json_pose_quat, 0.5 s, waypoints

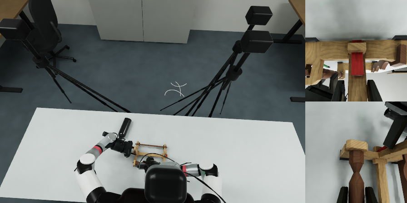R 276 91 69, 27 70 -66, 94 -3 34, 24. L 361 178 87, -2 -57 -82, 100 -4 0, 28. Camera 72 29 1395, 50 2 -87, 7 -100 1
{"right": {"position": [0.276, 0.091, 0.069], "rotation": [0.145, -0.608, -0.679, -0.384], "gripper": 0.024}, "left": {"position": [0.361, 0.178, 0.087], "rotation": [0.210, 0.688, 0.660, -0.216], "gripper": 0.028}}

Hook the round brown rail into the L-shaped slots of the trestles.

{"right": {"position": [0.275, 0.090, 0.061], "rotation": [0.142, -0.610, -0.679, -0.383], "gripper": 0.000}, "left": {"position": [0.362, 0.178, 0.087], "gripper": 0.000}}
